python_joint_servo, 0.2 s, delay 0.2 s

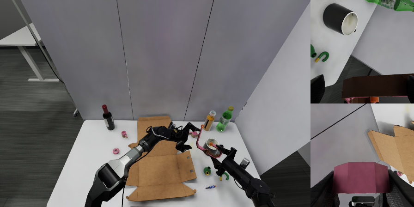R joints -11 60 -31 87 31 20, 314 -261 258, 86 36 -36, -48 38 -79, 55. L joints -43 121 -114 -44 43 -57, 377 -157 276, 23 -83 -51, 48 -36 80, 99. Camera -46 32 945, 71 2 -71, 3 -100 1
right.servo_j([-0.184, 1.041, -0.541, 1.519, 0.547, 0.349])
right.gripper.move(0.055)
left.servo_j([-0.744, 2.110, -1.996, -0.765, 0.747, -0.987])
left.gripper.move(0.099)

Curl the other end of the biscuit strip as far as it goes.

right.gripper.move(0.049)
left.servo_j([-0.844, 2.136, -1.983, -0.723, 0.661, -1.050])
